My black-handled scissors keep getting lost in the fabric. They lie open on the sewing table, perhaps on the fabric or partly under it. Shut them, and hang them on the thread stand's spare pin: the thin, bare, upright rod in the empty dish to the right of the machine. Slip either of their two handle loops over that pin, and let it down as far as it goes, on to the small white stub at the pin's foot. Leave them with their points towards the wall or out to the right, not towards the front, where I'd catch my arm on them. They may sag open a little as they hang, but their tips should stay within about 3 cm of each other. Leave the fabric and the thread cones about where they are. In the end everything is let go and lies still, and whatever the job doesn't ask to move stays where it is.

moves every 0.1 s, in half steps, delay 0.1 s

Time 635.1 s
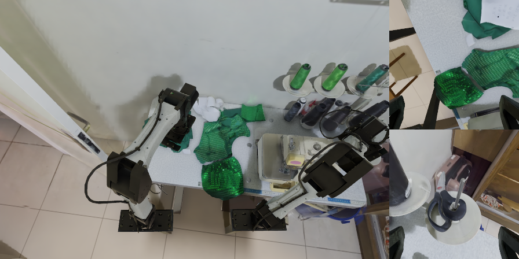C562 R679707345580558517531486406093 L485691345500600502542499591098

hold
hold
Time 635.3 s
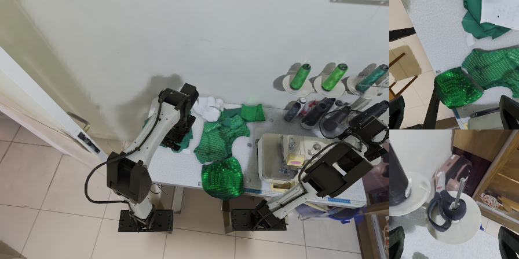C562 R679707345579558517531486406093 L485691345500600502542499591098

hold
hold
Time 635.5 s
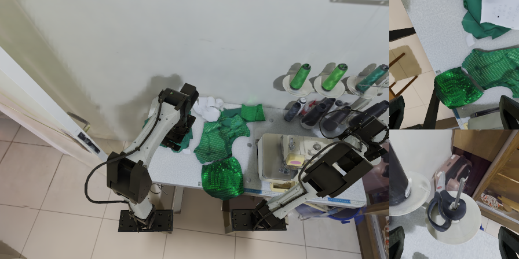C562 R679707345579558517531486406093 L485691345500600502542499591098

hold
hold
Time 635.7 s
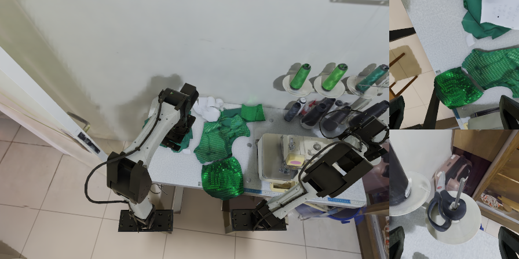C562 R679707345579558517531486406093 L485691345500600502542499591098

hold
